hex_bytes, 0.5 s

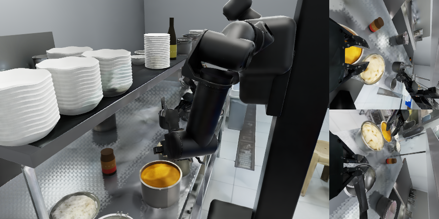R 48 522 1090, -70 59 -41, -50 0 87, 10. L -2 532 786, -22 61 76, 97 3 26, 52. Camera 701, 0 40 92, 100 0 0

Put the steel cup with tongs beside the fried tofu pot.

7BE4DA729A407FE667FFF7EF58D8B4A0A7AA60251C
